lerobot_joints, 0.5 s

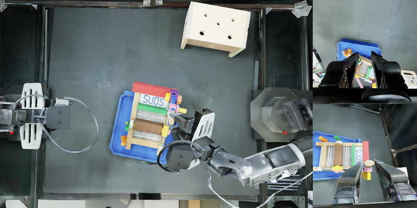R joints 23 -10 18 -50 61 40, -16 -54 276, 46 63 -63, 87 -16 47, 22. L joints -3 -37 31 1 80 -4, -6 251 248, 0 -26 -97, 100 1 0, 22. Camera -4 -1 859, 5 -2 -100, 1 -100 2
{"right_j1.pos": 22.9, "right_j2.pos": -10.3, "right_j3.pos": 18.0, "right_j4.pos": -49.9, "right_j5.pos": 60.6, "right_j6.pos": 39.6, "right_grip.pos": 36, "left_j1.pos": -3.0, "left_j2.pos": -37.1, "left_j3.pos": 31.3, "left_j4.pos": 1.0, "left_j5.pos": 80.0, "left_j6.pos": -4.4, "left_grip.pos": 37}

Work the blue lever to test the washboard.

{"right_j1.pos": 2.7, "right_j2.pos": -19.6, "right_j3.pos": 20.7, "right_j4.pos": -19.3, "right_j5.pos": 45.7, "right_j6.pos": 19.2, "right_grip.pos": 0, "left_j1.pos": -3.0, "left_j2.pos": -37.1, "left_j3.pos": 31.3, "left_j4.pos": 1.0, "left_j5.pos": 80.0, "left_j6.pos": -4.4, "left_grip.pos": 38}
